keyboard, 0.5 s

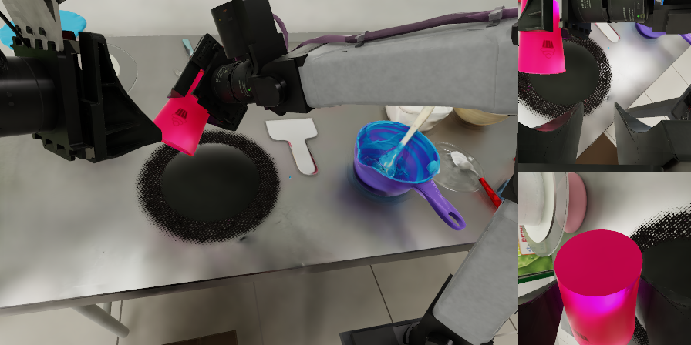R -92 355 422, -56 55 62, 72 70 2, 72. L -109 234 235, 60 44 67, 80 -29 -52, 32. Camera 502, 6 79 61, 100 -8 0

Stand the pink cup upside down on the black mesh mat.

R> a8 f3 w10 i18 q1 l8 x18 L> r1 s1 x1
